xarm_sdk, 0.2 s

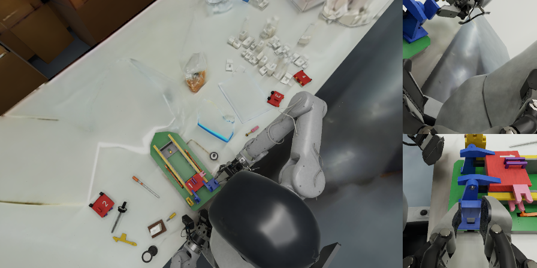R 215 -80 92, 16 95 -27, 99 -16 1, 23. L 121 47 120, 13 -99 -3, -65 -11 76, 120. Camera 209 44 1186, 20 -22 -95, -74 -68 0
right.set_servo_cartesian([215.4, -80.2, 92.5, 177.1, -74.5, 83.7])
right.set_gripper_position(163)
left.set_servo_cartesian([120.9, 46.5, 119.8, 92.2, -40.9, 6.3])
left.set_gripper_position(842)

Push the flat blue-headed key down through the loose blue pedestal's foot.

right.set_servo_cartesian([214.9, -79.4, 89.4, 176.7, -74.5, 84.2])
right.set_gripper_position(0)
left.set_servo_cartesian([120.8, 46.7, 119.6, 92.2, -40.9, 6.3])
left.set_gripper_position(848)
